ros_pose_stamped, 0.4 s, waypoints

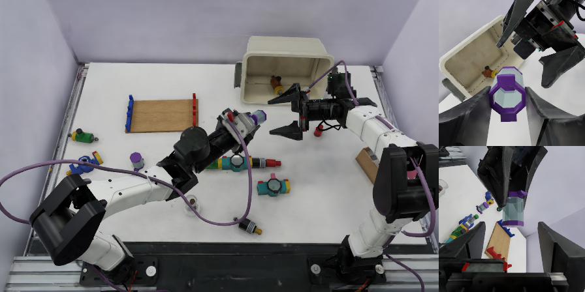R 331 -101 262, 6 98 -17, 58 11 81, 77. L 307 -43 274, 62 -78 9, -74 -62 -27, 34. Camera -184 49 954, 52 -1 -85, -1 -100 1
right_pose: {position: {x: 0.3306, y: -0.1012, z: 0.2625}, orientation: {x: -0.250, y: -0.723, z: -0.621, w: 0.174}}
right_gripper: {position: 0.0768}
left_pose: {position: {x: 0.3066, y: -0.0429, z: 0.2745}, orientation: {x: 0.564, y: -0.371, z: 0.702, w: 0.226}}
left_gripper: {position: 0.0339}

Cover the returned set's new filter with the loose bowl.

right_pose: {position: {x: 0.3334, y: -0.0665, z: 0.2583}, orientation: {x: -0.250, y: -0.725, z: -0.617, w: 0.177}}
right_gripper: {position: 0.0775}
left_pose: {position: {x: 0.3066, y: -0.0429, z: 0.2737}, orientation: {x: 0.565, y: -0.372, z: 0.701, w: 0.226}}
left_gripper: {position: 0.0000}
